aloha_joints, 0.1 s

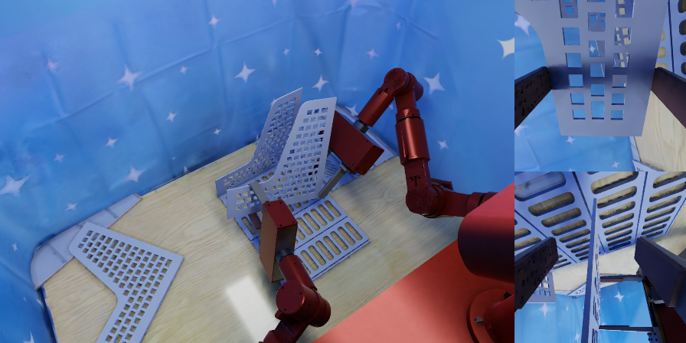R joints 141 -101 -57 -72 10 129 100, 418 -181 100, -6 66 -75, -95 19 24, 66. L joints 56 104 152 88 37 -71 -139, 443 -15 120, 95 -18 -25, -22 19 -96, 86. Camera 43 229 852, 51 -32 -79, -53 -85 0
[0.974, 1.813, 2.653, 1.538, 0.649, -1.242, -2.424, 0.91, 2.463, -1.763, -0.989, -1.265, 0.172, 2.251, 1.751, 0.70]

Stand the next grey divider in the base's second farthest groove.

[0.994, 1.820, 2.638, 1.535, 0.666, -1.224, -2.418, 0.70, 2.463, -1.759, -0.987, -1.261, 0.164, 2.248, 1.743, 0.70]
